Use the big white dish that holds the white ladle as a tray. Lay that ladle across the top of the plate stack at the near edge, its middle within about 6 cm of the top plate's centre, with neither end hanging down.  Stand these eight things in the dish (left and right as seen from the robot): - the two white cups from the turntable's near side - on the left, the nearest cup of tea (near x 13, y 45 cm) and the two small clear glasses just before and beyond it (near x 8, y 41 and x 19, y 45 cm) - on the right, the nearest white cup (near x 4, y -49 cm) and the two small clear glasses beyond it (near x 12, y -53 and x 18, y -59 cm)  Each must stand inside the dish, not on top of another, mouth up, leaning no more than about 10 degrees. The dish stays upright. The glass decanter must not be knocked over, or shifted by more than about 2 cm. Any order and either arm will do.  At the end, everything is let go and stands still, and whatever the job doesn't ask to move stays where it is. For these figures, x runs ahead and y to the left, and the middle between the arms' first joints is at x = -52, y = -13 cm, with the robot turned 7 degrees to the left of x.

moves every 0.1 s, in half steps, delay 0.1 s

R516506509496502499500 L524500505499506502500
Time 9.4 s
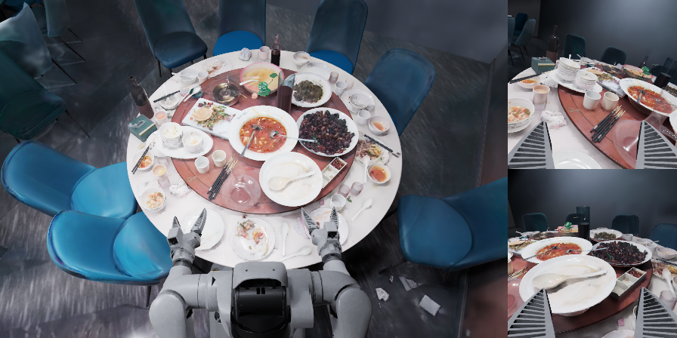C557 R566788387497533594600501503119e549752224 L434789384496536593595472514119e454749221

R530510520493502500500 L544498511496510502500
R552534537484506501495 L580498520495520504500e425534516
R570562547479508502495 L605496526492530507500e405560536
R575578556477508500490e543628632 L629496534493542510495
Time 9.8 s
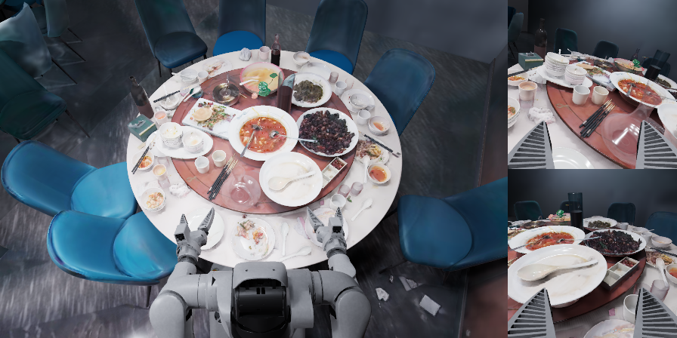C557 R574795391500543590600501499116e551764234 L446790386505539592596474506119e446755224

R574592558474508501490 L632494541493546510495
R576596559474510501490 L625494546493546512490
R576594562477510500490 L618490549495546514490
R575588566482508501493 L587488540497536510490
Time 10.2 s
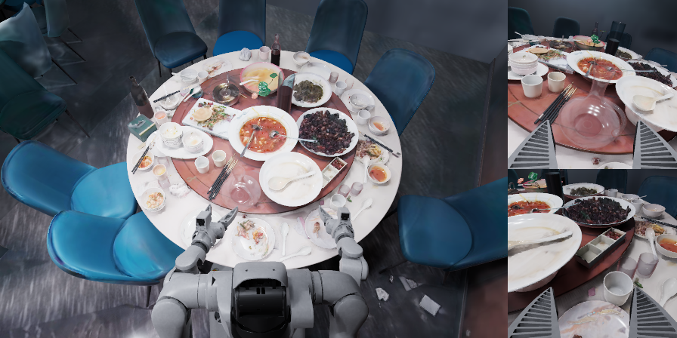C557 R589816401505560580600501493100e560784260 L472792393529548583595480478107e431776246

R577582568482506501500 L558488536500524507490
R558556556487504500500 L552500531498522509490
R544530545493504500500 L555506534495528514490e369476654
R524514525 L583512550494540518490e370458713
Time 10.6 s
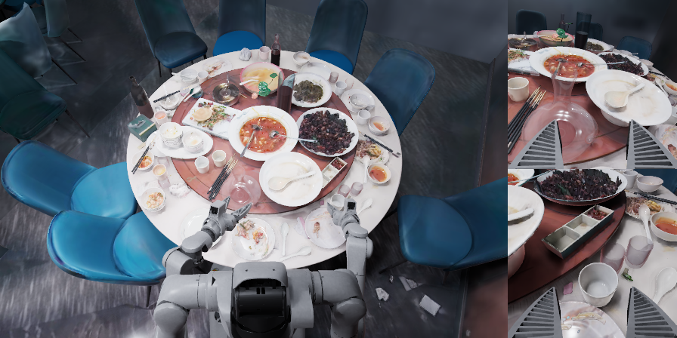C557 R602831412508568573599501488095e568790279 L487791398543549575590483460090e418783274

R510502510e518498506 L606514569494552521490e387436758
Re516498495 L608514589498558526490e416408769
R506500499 L596510602504554525490e452386747
R506502499 L589506604504548521490e481374708
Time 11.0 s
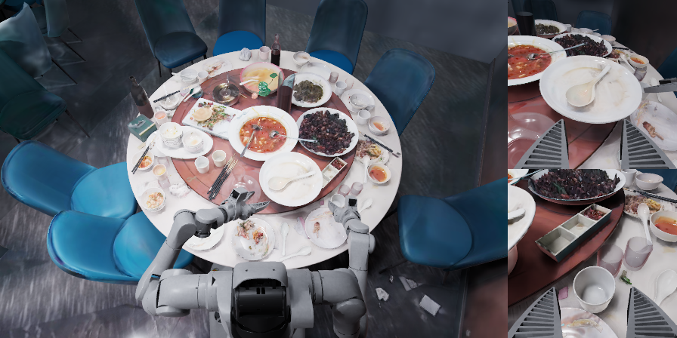C557 R603832414508569572599501488095e571791282 L511797405561559552571488430072e403772313

L583502610507542518490
L582502611508538513490
L583502612507538510490
L578504609507532508490
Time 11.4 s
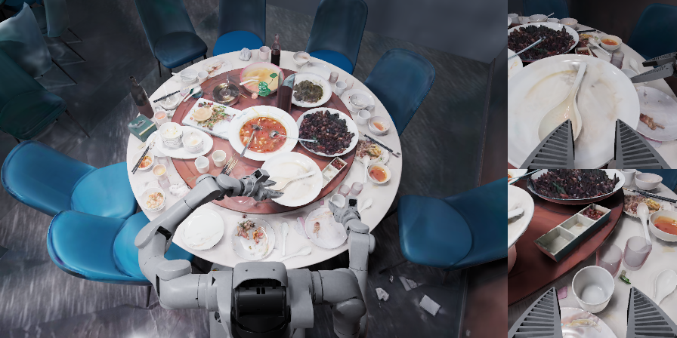C557 R604832414508569572599501488095e571791282 L531805421568567530545495411055e407750348

Re513496492 L574502605508526506490
Re514496491 L557502578506518502493
L539496554504510501500
L520498527
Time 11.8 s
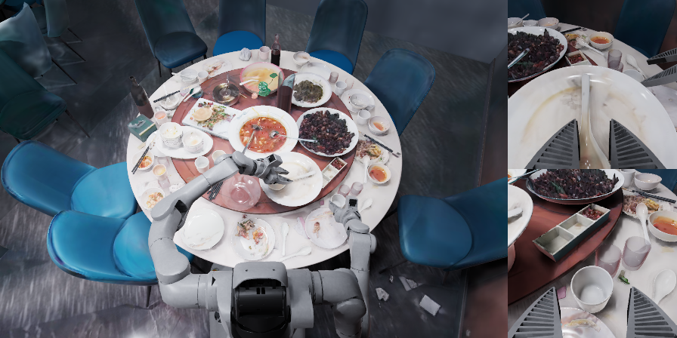C557 R604832414509569572599501488095e573790282 L543809437569569521530499405041e421737365

L510494510
L504498501
hold
hold
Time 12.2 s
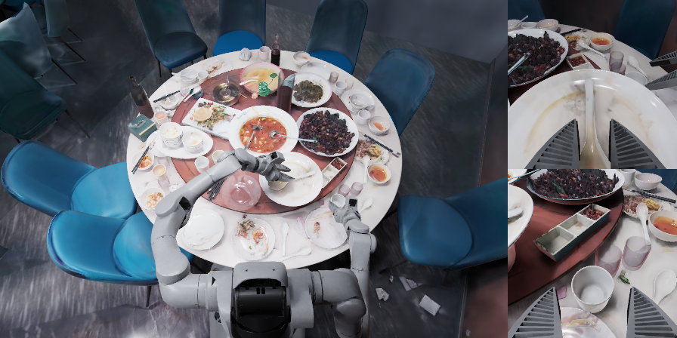C557 R604832414508569572599501488095e573790282 L545809440569569520529499404041e425735366

hold
hold
R502514514 L512514504
R506530529 L527530508
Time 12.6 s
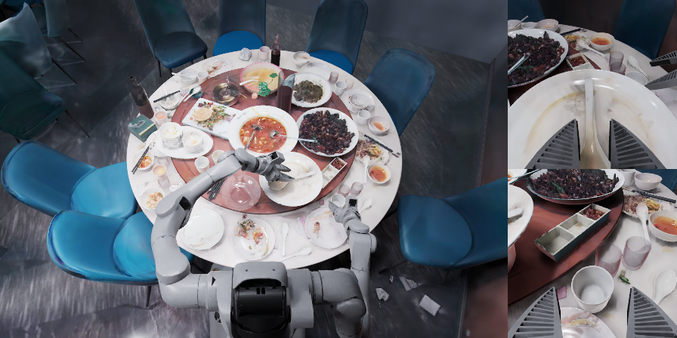C557 R604833414509569572599501487095e573790282 L545809440569569520529500404041e426735367

R503538540 L532536507
R504540545 L532534507
R501530536 L526528505
R500518527e513498512 L522522504
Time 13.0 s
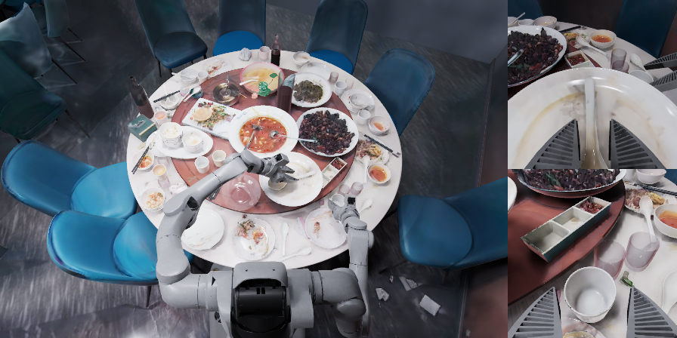C557 R606841421509569571599501487095e574790285 L551815442569569520528500404041e432737368

R498510519501498498495e514498505 L515518504
R496506512501498498495 L512514501
R494502508500498500492 L510510500500500500495
R495500506500498500495 L507510500500500500495
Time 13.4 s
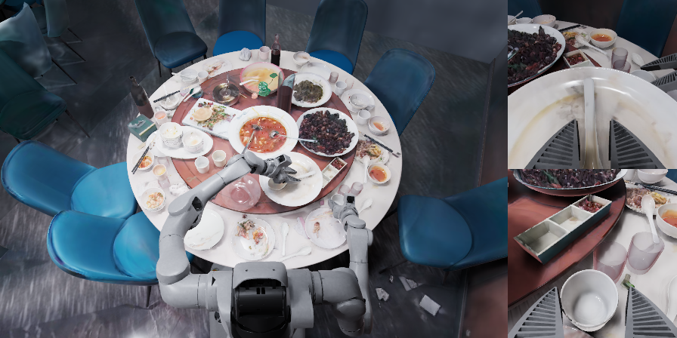C557 R606843423509569572599500487089e576790286 L554818442569569520528500404040e435738368

R495498504500500500490 L504506501500500500490
R493498502500500500490 L500504500500500500490
R493498502500498500490 L500502500500500500490
R493498502500498500490 L498502499500500500490
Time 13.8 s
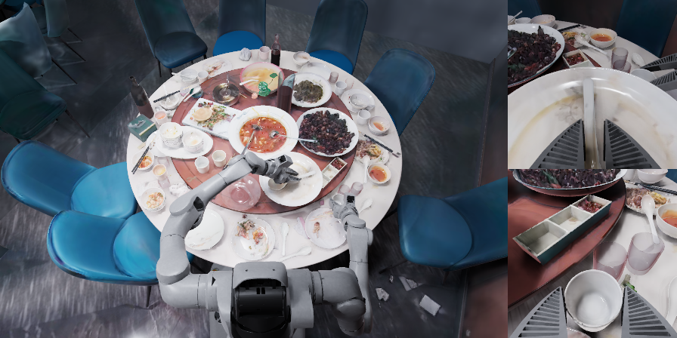C557 R606843424509569572599500487079e576790287 L555819443569569521528500404025e436738368

R495500504500500500495 L498502499500500500490
R496500502500500500495 L498502499500500500492
R497500500500500500495 L500502500500500500494
R500500500500500500505 L500500500500500500495
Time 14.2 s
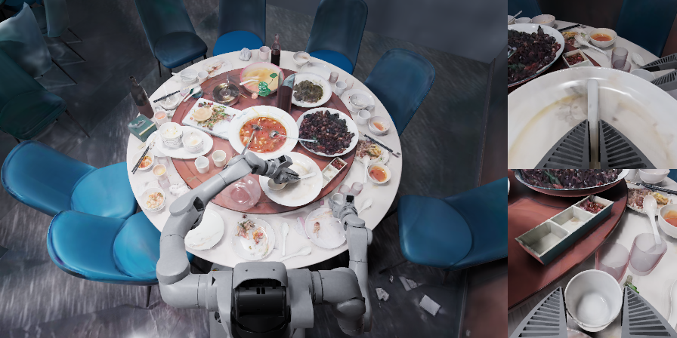C557 R606843424508569572599501488079e575790287 L554819443569569521528500404011e436738368

L500500500500500500495
L500500500500500500495
R500476500 L500474500500500500505
R500454500 L500448500
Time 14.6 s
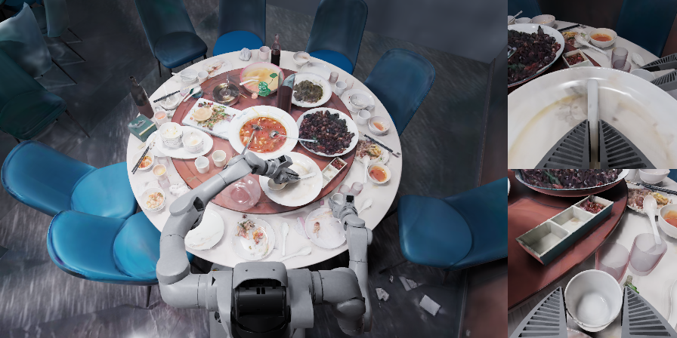C557 R605843424508569572599500488079e576790288 L554819442569569520528500404011e436737368

R500416500502498501500 L495416496500502500500
R496394499502496501500e529494534 L490400490500504500500
R492406504503494500500e552486527 L470408467500508500500
R496430505 L451428446500510500500
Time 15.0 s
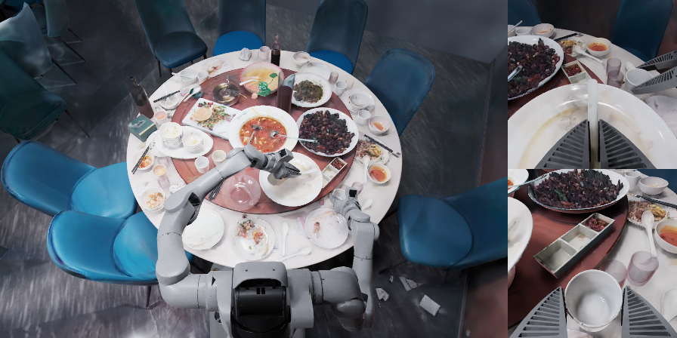C557 R603828423506569572599502490079e580789292 L553804439570569518526500403011e431733369

R501436506500496497500 L420460423500512500500e402510464
R497430510500496497500e584462521 L400482407500514500500e388520446
R495420516501494496500 L386516399499514502500
R488410523502492497500 L382528404499512502500
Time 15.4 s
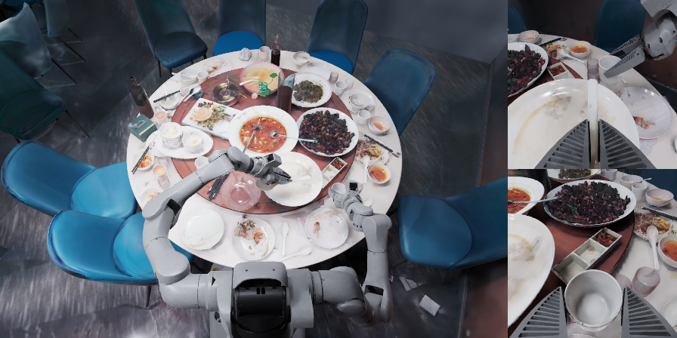C557 R599815424503570572600502494079e594784297 L538796423572569512516500401011e412733361

R465402536502490497500e565448566 L384534408499512502500
R450398550502488497500e568434579 L383540412499512502500
R434408568502486497500 L381544418500512500500
R428420579502486497500 L378550423500512500500
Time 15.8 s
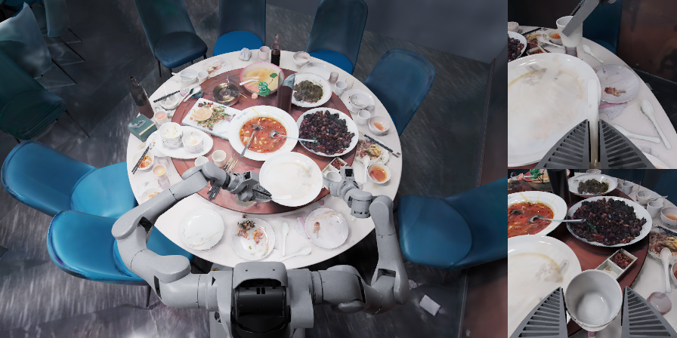C557 R588798431496570571600501504079e606774309 L516802404572569505506500400011e392732345

R418440586503486500500e532430587 L374556431499510502500e441482406
R413454592504488501500e518438583 L374560438499510502500e453480412
R416478592507490500500 L375572436496510502500
R414490595507492500500 L370570450499510502500
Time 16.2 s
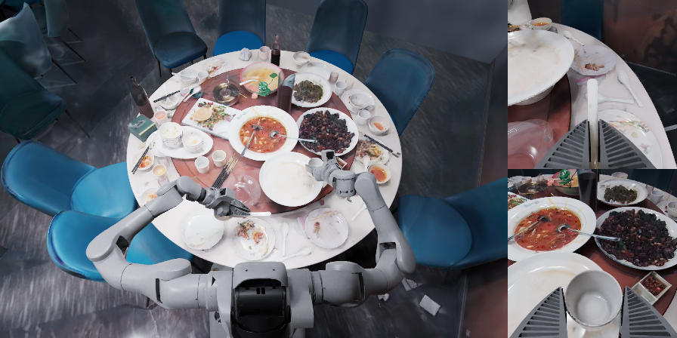C557 R569792446489571570599500515079e609763327 L492813391572569498497500400011e381728327

R403514582503492502500e456492569 L366568469500510500500
R408522576502494504500e462490557 L366570479499508502500
R442512561 L374566501499506502500
R458508543505500504500 L384562515500506500500e512550511
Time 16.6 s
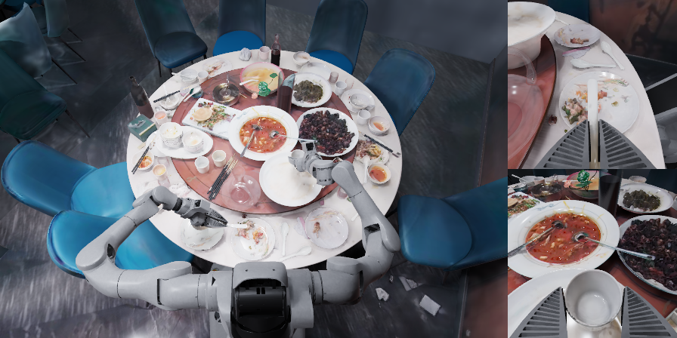C557 R550799462486570570598500520079e601763339 L462828385571570492490500401011e379727321

R476504522 L418546523e515552516
R490500507 L449538514497502498500
R499496504e512488504 L479516512
R502498504e513488502 L497500510
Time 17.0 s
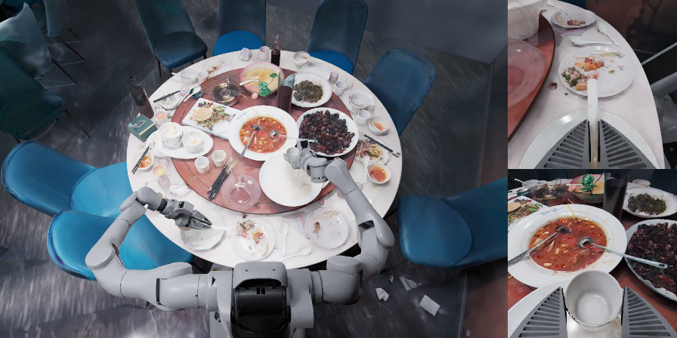C557 R547800464485569571598500521079e598763341 L449835388571570490487499401011e381733323

R505494504 L502496504
L500496503
L500496503
L500496503
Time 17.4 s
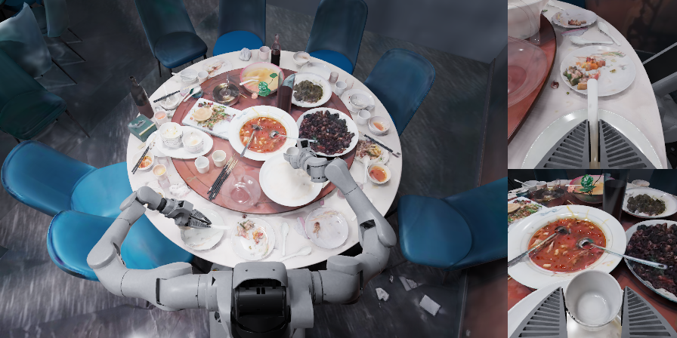C557 R547799465485569571598500521079e599762342 L449836388571569490487499401011e381734324

hold
hold
hold
hold
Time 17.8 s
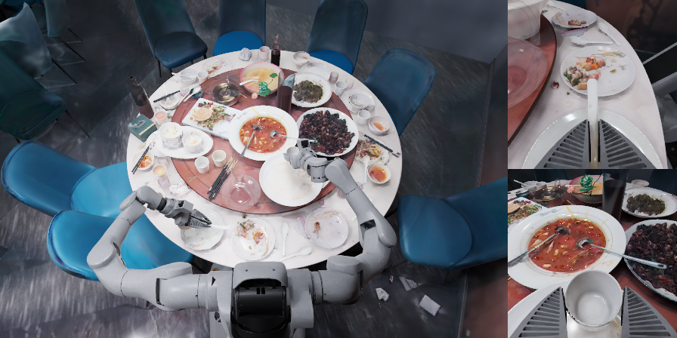C557 R547799465485569571598501520079e599762341 L449835389571569490487499401011e381735324

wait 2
R498522499 L502526501
R500546497 L500550503
R504556495 L503554500
R504552495 L504544501
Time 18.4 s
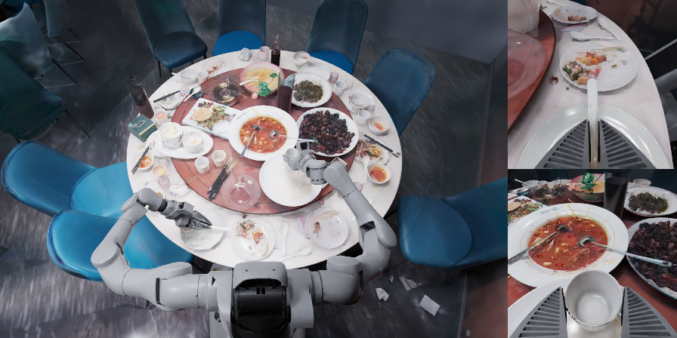C557 R546804465484568571598501521079e599764340 L449841389571569490487499401011e383737326

R507538498 L503530500
R507530498 L501520498e505496516
R506518499498500499514 L500510500502500501519e502490514
R506510499498500499509 L491502508503500502519
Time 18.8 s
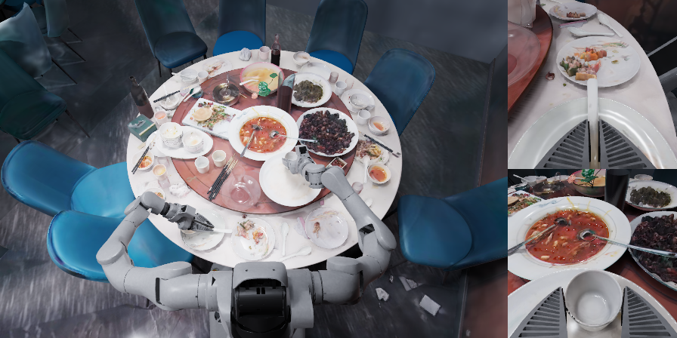C557 R546810464484568571598501521080e599765338 L450846388572568490487500401014e385740328

R507506500498500499505 L492504501500500503513
R507504500 L497504498
R506506499 L498504499
R503504500 L497504498
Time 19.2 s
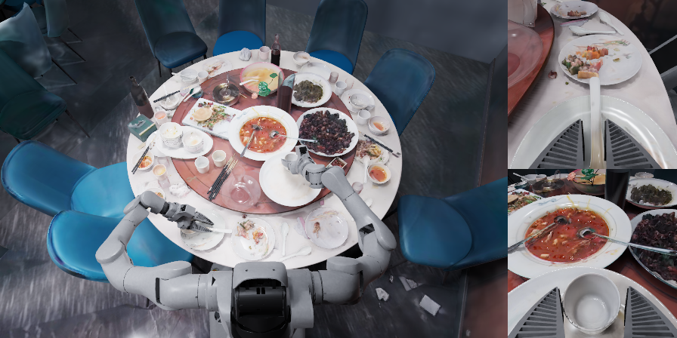C557 R546810464484569571598501521087e599765338 L450846389572569491487500401028e385739329

hold
R504478495 L493480500
R504454491500502500500 L490456500
R522432487500516500500 L478436513500482500500
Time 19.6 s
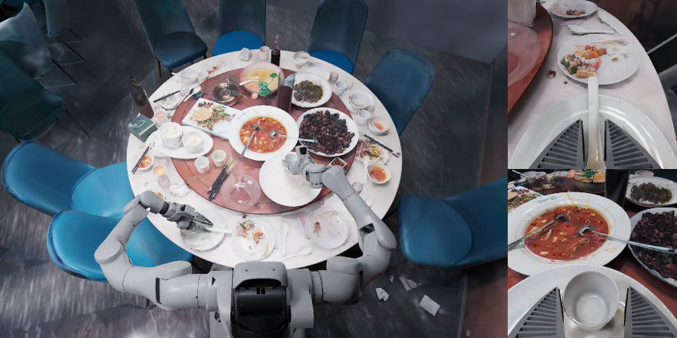C557 R547809463484570570598501521087e600765338 L449844389571570490487500401028e383737327

R538430479498526499500 L467428520500462500500
R538452479497526500500 L450446520498452503509
R542472484499522502500e614364501 L440466523496450505509
R590462500503530500500e609350494 L448482519498460506510
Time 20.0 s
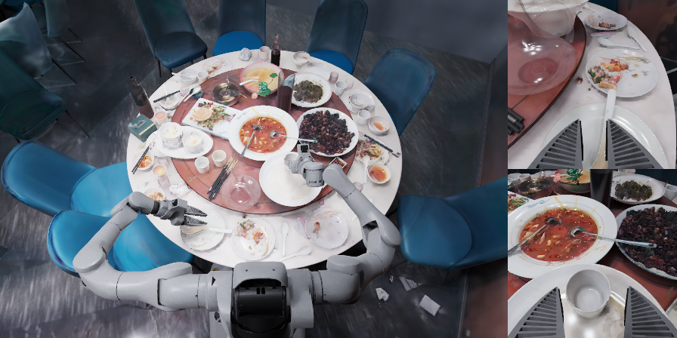C557 R551804456495574567600501507087e607755339 L441828398571569515519502402036e377723316

R598448509507532500500e578366493 L464504495495472504506
R583450510507530500495 L469522484490472500509
R570450510506526502495 L466526485487466500507
R576458509506528502492 L459528492487460500513
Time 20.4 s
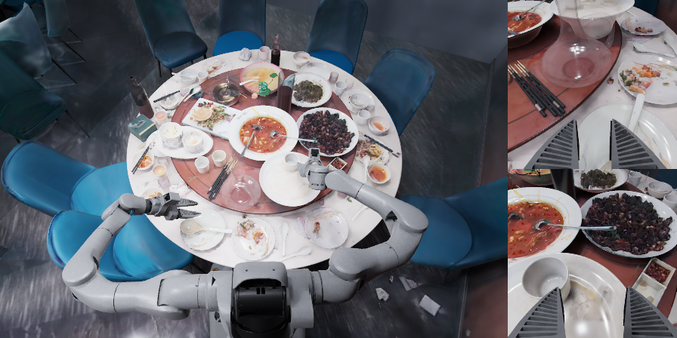C557 R566804452508575566599499489084e620734338 L435823405566569528535505406045e376719307

R585480496504532501495 L451530498487454500510e494514438
R599486494506536502495 L438534509487446500515e490540427
R610490497506540505500 L432530521488442499511
R615520484502540504500 L430514543494440498513
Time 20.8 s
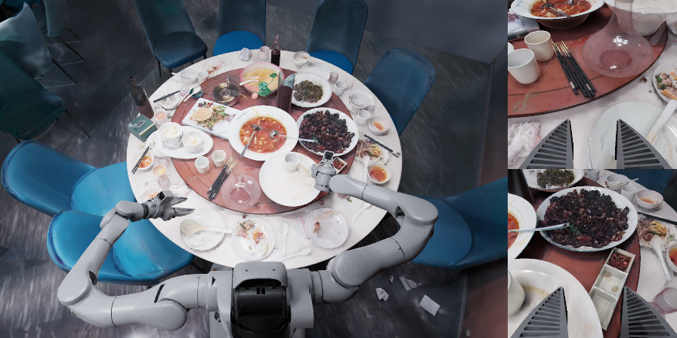C557 R588808447524576561593500464075e624721335 L421825412550572548569501427064e375723295

R620540477500540503500e506488489 L428504556496440499509e501552468
R615554474498538503500 L426504562497442500506e505562486
R610558477498536503500 L427494578501442498500
R599574472498532503500 L421496586501442498500
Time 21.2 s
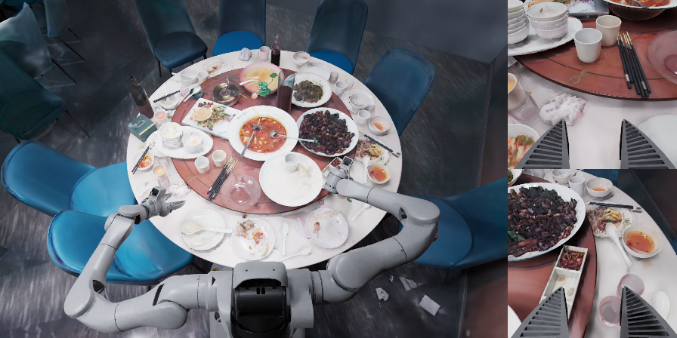C557 R613818442538577552580500440075e625720333 L405828423525574563593500463073e376733293

R594584465498528503500 L416498592500442500500
R567570470496520502500 L417498598502448501500
R544554478497514500500e493502512 L423498600503454500500e532576571
R517530490499506502500e494490515 L444496581504466498500e530558560
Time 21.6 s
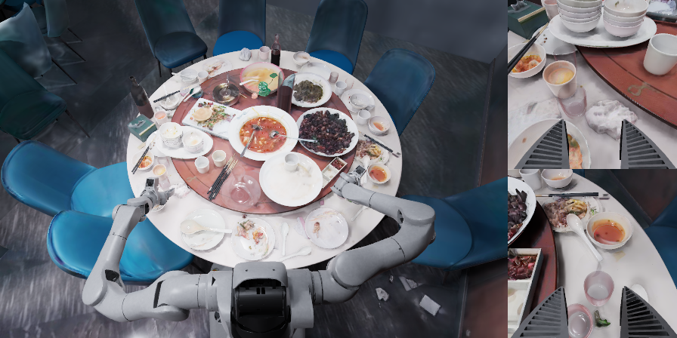C557 R626831437544578544571500429075e625723332 L389832437501575566600502496073e379743301

R504500505 L470500560504480495500
R496490512 L484500531502490497500
L492494514
L499496504
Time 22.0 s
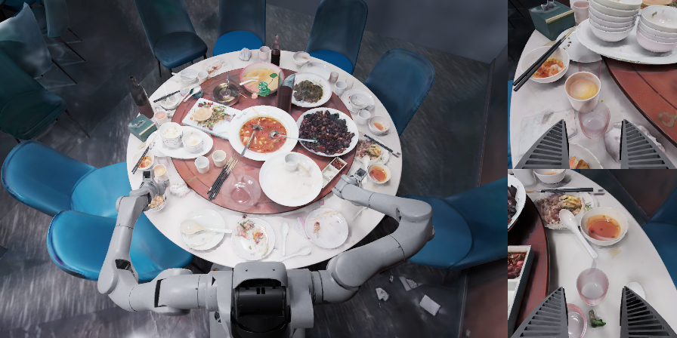C557 R628832436544578544570500429075e624722334 L383832446494574566600500509073e383750309

hold
hold
hold
R508516509 L500512513
R520532517 L501526526
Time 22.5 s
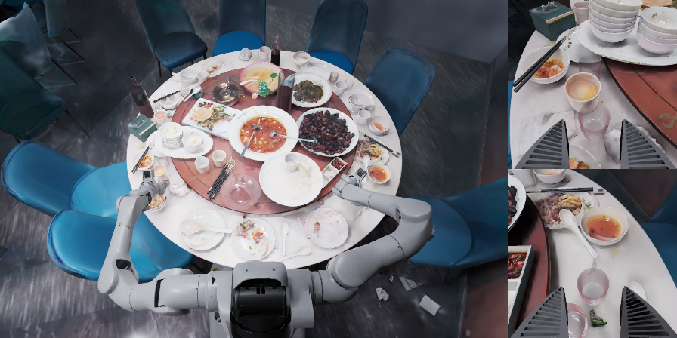C557 R628833437544578544570501428075e624722334 L383833447494574566600500510073e383751310

R523544520 L502532537
R520546523 L499532544
R514538515 L500524537
R508528509 L498512529
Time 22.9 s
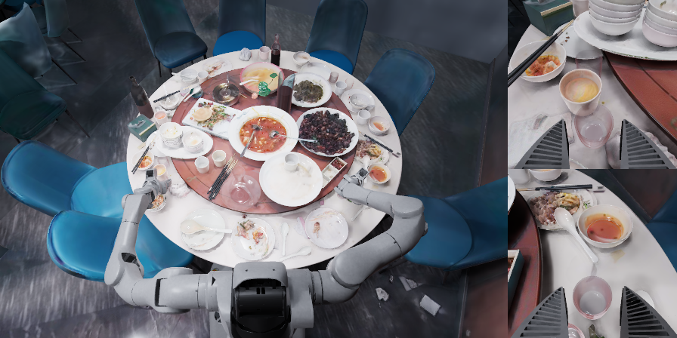C557 R633840441545578544569501428075e622724338 L382841453493575566600500510073e386752316

R502518504498500499495e491498516 L500508520503500500495
R500512503500500500495e492494514 L501508516500500500495
R500500507500498500490 L501504508500502500490
R500496507500500500490 L502498504501502498490
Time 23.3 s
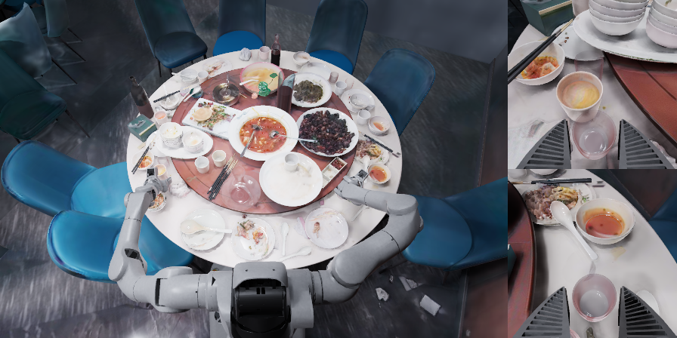C557 R634844442545578543569500428068e620725340 L382843456493574566600500510066e387753320

R499500502500500500490 L500500500500500500490
R497500500500500500490 L498500499500500500490
R498500499500500500495 L500500500500500500495
R498500499500500500495 L501500498500500500495
